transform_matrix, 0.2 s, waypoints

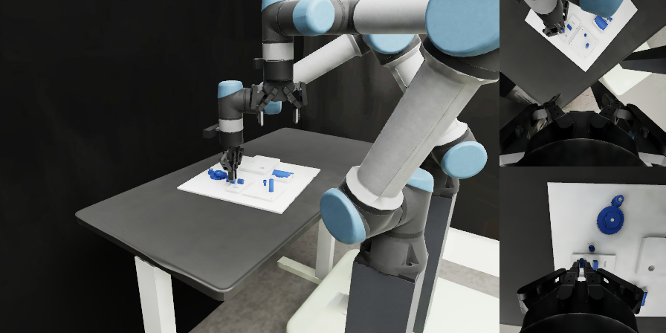R 546 174 58, -1 0 -100, 15 -99 0, 9. L 326 254 288, -4 1 -100, -67 -74 2, 85. Camera -154 1055 527, 54 -76 -37, -81 -58 0
right matrix: 0.989 0.151 -0.008 0.546 0.151 -0.989 -0.004 0.174 -0.009 0.003 -1.000 0.058; gripper: 0.009
left matrix: 0.742 -0.670 -0.042 0.326 -0.670 -0.742 0.007 0.254 -0.036 0.023 -0.999 0.288; gripper: 0.085

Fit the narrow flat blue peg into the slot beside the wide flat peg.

right matrix: 0.990 0.143 -0.008 0.541 0.143 -0.990 -0.004 0.176 -0.008 0.003 -1.000 0.055; gripper: 0.000
